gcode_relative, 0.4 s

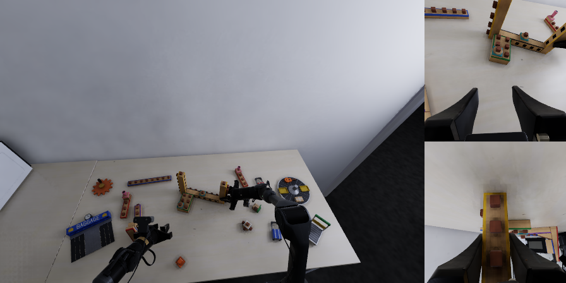R 417 -90 68, 22 77 -59, -96 27 -1, 31. L 240 199 142, 67 -28 -68, -12 -95 28, 47. Camera -40 7 971, 69 -4 -72, -3 -100 2

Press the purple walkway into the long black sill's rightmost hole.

T1 G91 G1 X-0.3 Y-0.1 Z0.0 A0.0 B0.0 C0.0 S18.9
T2 G91 G1 X-24.1 Y46.1 Z-1.3 A4.7 B5.7 C6.9 S46.9
